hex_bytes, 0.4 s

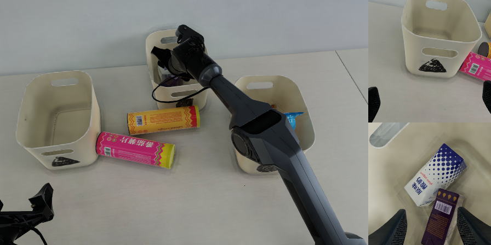R -32 621 641, -18 78 60, 86 43 -29, 53. L -325 548 200, -7 49 87, 96 -21 20, 103. Camera 728, 0 82 57, 100 0 0

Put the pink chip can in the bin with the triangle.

8F27EA5CA82381B6FE7CF81392794382A5DC5E9120
